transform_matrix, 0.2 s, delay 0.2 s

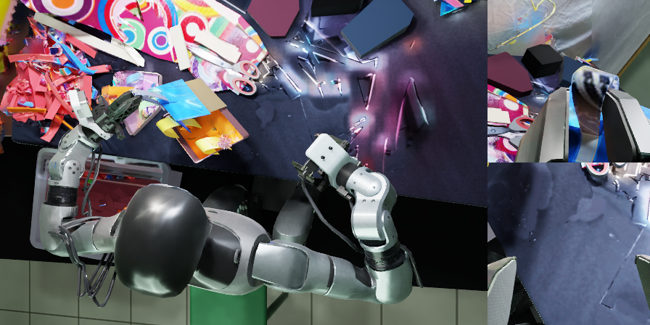R 197 -145 198, 31 72 -62, 85 -50 -17, 65. L 252 213 253, 71 -71 1, -62 -61 49, 16. Camera 181 -173 934, -4 21 -98, 16 -96 -21
right matrix: 0.435 0.847 0.306 0.197 0.477 -0.505 0.719 -0.145 0.764 -0.167 -0.624 0.198; gripper: 0.065
left matrix: 0.346 -0.617 0.707 0.252 0.352 -0.613 -0.707 0.213 0.870 0.493 0.005 0.253; gripper: 0.016

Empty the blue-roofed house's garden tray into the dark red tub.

right matrix: 0.434 0.847 0.307 0.198 0.477 -0.505 0.720 -0.145 0.764 -0.166 -0.623 0.198
left matrix: 0.365 -0.666 0.651 0.278 0.366 -0.540 -0.758 0.164 0.856 0.515 0.046 0.253; gripper: 0.000
